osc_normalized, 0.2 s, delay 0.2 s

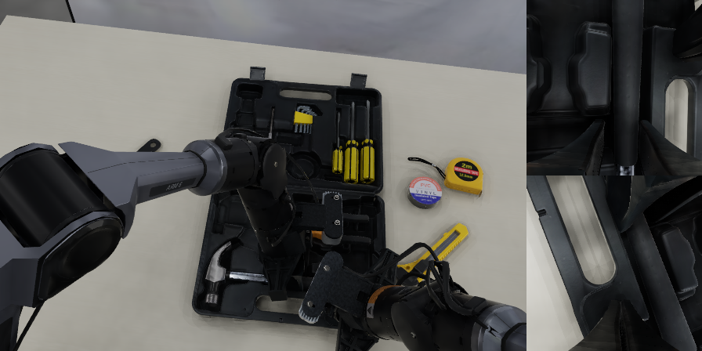R 217 -73 41, 28 29 -92, 93 -32 18, 0. L 256 -5 27, -25 -31 -92, -96 -5 28, 23. Camera -7 -2 715, 52 9 -85, 17 -99 0

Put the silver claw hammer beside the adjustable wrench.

[0.000, 0.000, 0.000, -0.005, 0.004, -0.001, 1.00, -0.015, -0.003, 0.014, 0.000, 0.000, 0.000, 0.65]
